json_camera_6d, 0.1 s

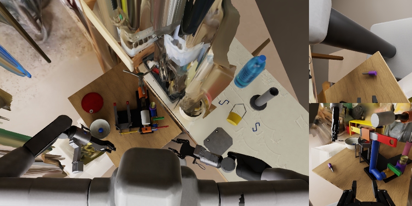R 86 196 1147, -90 -27 34, 37 -89 28, 31. L -201 217 1144, 63 45 63, -78 33 54, 23. Camera 1223, 1 -30 -95
{"right": {"position": [0.086, 0.196, 1.147], "rotation": [-0.225, -0.377, -0.898, 0.373, -0.885, 0.278], "gripper": 0.031}, "left": {"position": [-0.201, 0.217, 1.144], "rotation": [-0.034, 0.829, -0.558, -0.776, 0.330, 0.537], "gripper": 0.023}}

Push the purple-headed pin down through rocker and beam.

{"right": {"position": [0.086, 0.196, 1.147], "rotation": [-0.225, -0.378, -0.898, 0.372, -0.885, 0.279], "gripper": 0.032}, "left": {"position": [-0.195, 0.232, 1.151], "rotation": [-0.234, 0.866, -0.442, -0.810, 0.078, 0.582], "gripper": 0.024}}
